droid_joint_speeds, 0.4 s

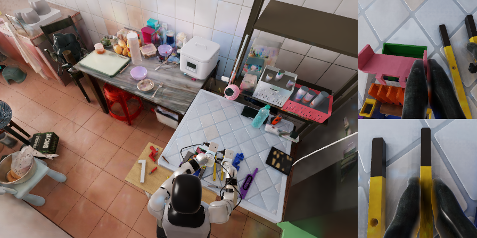R joints -38 -29 -5 17 41 57 -14, 376 -246 28, 66 -8 -74, -17 -98 -4, 12. L joints -96 -13 -41 63 -82 48 54, 367 -131 125, 61 -13 -78, -31 -95 -8, 3. Camera -139 36 1199, 57 3 -82, 8 -100 2

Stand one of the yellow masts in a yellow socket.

[-0.01, -0.02, -0.03, -0.07, 0.04, 0.09, -0.03, 1.00, 0.00, 0.00, 0.00, 0.00, 0.00, 0.00, 0.00, 1.00]
